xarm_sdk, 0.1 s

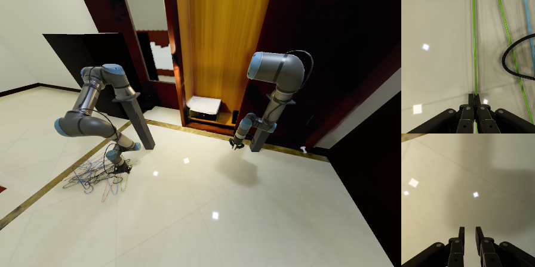R -233 -292 293, 10 4 -99, -51 -85 -8, 20. L -349 733 20, 0 -1 -100, -25 97 -1, 3. Camera -891 -8 1075, 73 2 -68, 3 -100 0
right.set_servo_cartesian([-232.6, -292.4, 292.6, -175.2, -4.1, -31.4])
right.set_gripper_position(193)
left.set_servo_cartesian([-349.3, 732.7, 19.9, -179.7, 0.1, -165.3])
left.set_gripper_position(33)

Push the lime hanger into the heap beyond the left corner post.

right.set_servo_cartesian([-232.6, -292.4, 292.6, -175.2, -4.1, -31.3])
right.set_gripper_position(195)
left.set_servo_cartesian([-347.7, 748.9, 20.8, -179.7, 0.0, -165.4])
left.set_gripper_position(1)
